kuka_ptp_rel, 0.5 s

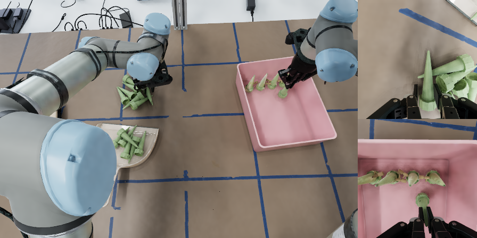R joints 77 -65 98 -122 -90 -20, 619 -382 88, -1 1 -100, 11 -99 -1, 10. L joints -104 -134 -75 -68 103 144, 663 132 24, -9 24 -97, -34 91 26, 30. Camera 177 -14 797, 42 3 -91, -2 -100 -5

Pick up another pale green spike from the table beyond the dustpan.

R: PTP_REL {A1 0.04, A2 -0.11, A3 0.35, A4 -0.50, A5 -0.02, A6 -0.03}
R: GRIP(31.6)
L: PTP_REL {A1 -0.07, A2 0.08, A3 0.05, A4 0.11, A5 -0.08, A6 -0.03}
L: GRIP(0.0)
